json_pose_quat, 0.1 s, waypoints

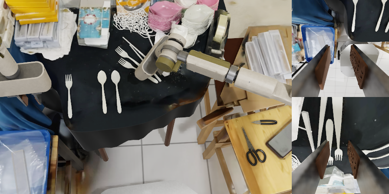R 647 -44 46, 26 31 -92, -77 64 0, 30. L 490 290 218, 0 1 -100, 0 -100 -1, 31. Camera 59 17 1119, 40 -5 -91, -13 -99 0
{"right": {"position": [0.647, -0.044, 0.046], "rotation": [0.187, -0.415, 0.886, 0.085], "gripper": 0.030}, "left": {"position": [0.490, 0.290, 0.218], "rotation": [0.004, -1.000, -0.002, -0.001], "gripper": 0.031}}

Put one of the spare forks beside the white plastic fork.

{"right": {"position": [0.647, -0.044, 0.047], "rotation": [0.188, -0.414, 0.887, 0.085]}, "left": {"position": [0.490, 0.290, 0.217], "rotation": [0.001, -1.000, -0.002, -0.001], "gripper": 0.030}}
